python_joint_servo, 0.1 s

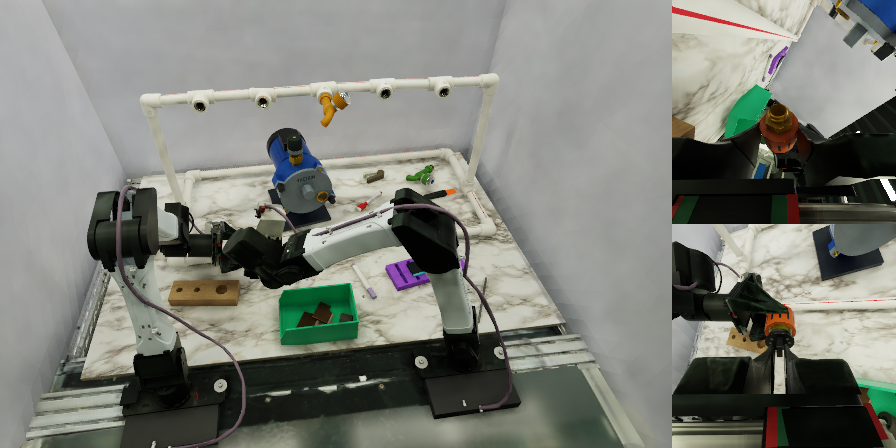R joints 73 110 77 -9 49 53, 240 127 145, 86 25 -45, 13 -95 -28, 9. L joints 1 107 51 -15 73 -47, 300 146 112, 12 -95 -27, 49 -19 85, 52. Camera -425 22 886, 71 -9 -70, -12 -99 0
right.servo_j([1.273, 1.919, 1.336, -0.163, 0.852, 0.929])
right.gripper.move(0.009)
left.servo_j([0.016, 1.870, 0.897, -0.269, 1.283, -0.824])
left.gripper.move(0.052)

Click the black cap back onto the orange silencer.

right.servo_j([1.268, 1.927, 1.343, -0.162, 0.853, 0.935])
right.gripper.move(0.000)
left.gripper.move(0.011)
